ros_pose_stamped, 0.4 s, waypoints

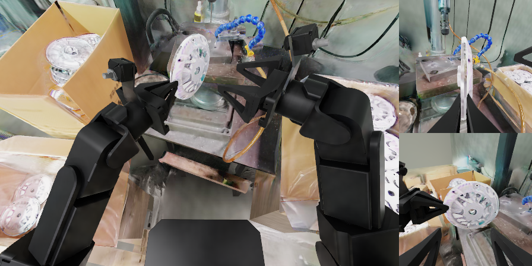R 465 -35 441, 58 81 -13, 81 -58 -1, 63. L 483 82 406, 83 -56 -6, -55 -83 7, 6. Base. Camera 218 25 668, 51 0 -86, 1 -100 0
right_pose: {position: {x: 0.4652, y: -0.0349, z: 0.4411}, orientation: {x: -0.668, y: -0.342, z: -0.587, w: 0.305}}
right_gripper: {position: 0.0635}
left_pose: {position: {x: 0.4832, y: 0.0820, z: 0.4058}, orientation: {x: 0.702, y: -0.189, z: 0.650, w: 0.223}}
left_gripper: {position: 0.0061}
base: {forward: 0.0000, left: 0.0000, turn_left: 0.000}

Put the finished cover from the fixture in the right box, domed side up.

right_pose: {position: {x: 0.4653, y: -0.0349, z: 0.4410}, orientation: {x: -0.668, y: -0.341, z: -0.587, w: 0.304}}
right_gripper: {position: 0.0640}
left_pose: {position: {x: 0.4744, y: 0.0773, z: 0.4103}, orientation: {x: 0.705, y: -0.136, z: 0.635, w: 0.284}}
left_gripper: {position: 0.0000}
base: {forward: 0.0000, left: 0.0000, turn_left: -0.001}
